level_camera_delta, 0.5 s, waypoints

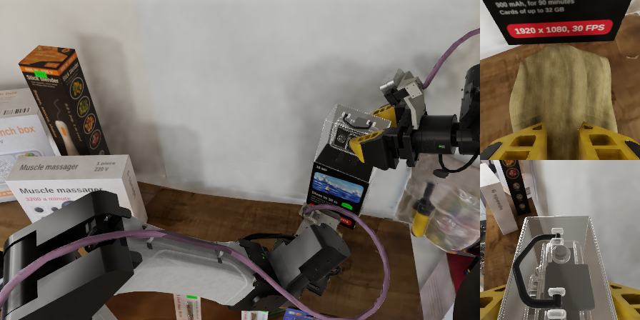R 202 418 473, -79 40 47, 51 1 86, 56. L 132 619 377, 40 61 68, 86 1 -51, 17. Camera 705, 0 71 70, 100 0 0

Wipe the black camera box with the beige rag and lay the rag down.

R500500500500500500460 L498504498499500501483
